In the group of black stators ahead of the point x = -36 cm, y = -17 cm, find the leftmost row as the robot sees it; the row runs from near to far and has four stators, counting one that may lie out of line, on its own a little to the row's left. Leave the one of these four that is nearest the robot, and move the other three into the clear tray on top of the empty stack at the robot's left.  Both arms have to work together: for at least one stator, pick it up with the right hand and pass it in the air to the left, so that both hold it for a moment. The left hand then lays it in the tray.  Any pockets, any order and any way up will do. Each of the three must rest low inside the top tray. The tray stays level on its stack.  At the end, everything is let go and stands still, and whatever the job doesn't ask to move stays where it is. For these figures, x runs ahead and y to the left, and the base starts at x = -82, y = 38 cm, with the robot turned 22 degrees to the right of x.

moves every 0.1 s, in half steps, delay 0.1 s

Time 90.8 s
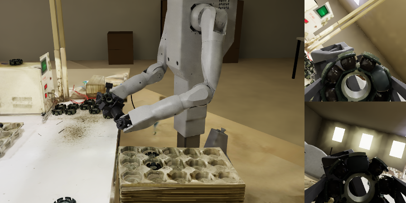C520 R438648666531460414406474478083e507642774 L436649669453463580562421499081e563637645 E500563

R500498500500500500508
R500498500500500500507
L504490502
R500502509 L503490499
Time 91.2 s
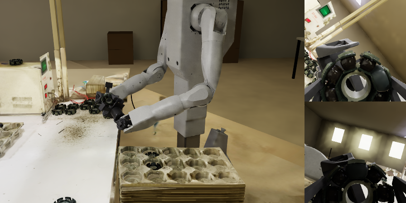C520 R438647666531459414406474479089e507642774 L436650669452464580561420500081e563637645 E500563

R497500516 L501492494
R494496539 L504496480
R487492560 L507498468
R483496584 L516504453491502500490
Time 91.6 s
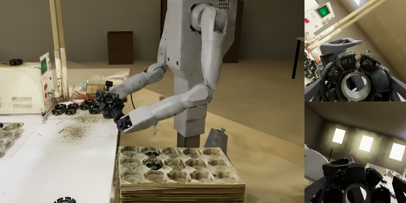C520 R437644671531458415406473480089e507642777 L436650667453462580561421499081e563636643 E500563

R486500592 L524510436485502500490
R491500586 L536516413474500500490
R493500576 L545520402468500499490
R496500553 L560528398459502499490
